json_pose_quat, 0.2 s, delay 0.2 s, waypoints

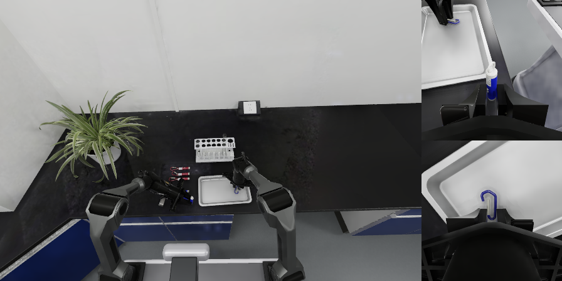R 378 -169 15, 1 0 -100, 43 91 0, 13. L 294 70 46, -16 -75 -65, -98 17 5, 12. Camera -56 -58 921, 63 2 -77, 0 -100 -3
{"right": {"position": [0.378, -0.169, 0.015], "rotation": [0.006, 0.218, 0.976, 0.000], "gripper": 0.013}, "left": {"position": [0.294, 0.070, 0.046], "rotation": [0.337, 0.594, -0.685, 0.252], "gripper": 0.012}}

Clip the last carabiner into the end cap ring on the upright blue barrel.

{"right": {"position": [0.378, -0.159, 0.045], "rotation": [0.037, 0.224, 0.974, 0.024], "gripper": 0.000}, "left": {"position": [0.294, 0.070, 0.045], "rotation": [0.333, 0.597, -0.686, 0.249], "gripper": 0.000}}
